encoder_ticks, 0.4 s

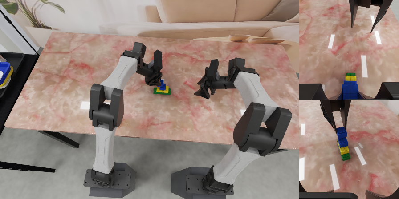R joints -10 113 90 -52 -54 -75, 426 -184 108, 28 77 -58, 95 -33 3, 63. L joints -12 129 111 -52 52 65, 460 15 101, 5 -81 -58, -100 -6 -1, 29. Camera -2 45 787, 46 2 -89, 5 -100 1
1932,3335,3067,1456,1437,1198,63,1916,3511,3312,1456,2640,2790,29

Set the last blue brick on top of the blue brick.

1932,3335,3067,1456,1437,1198,63,1908,3526,3330,1450,2641,2795,23
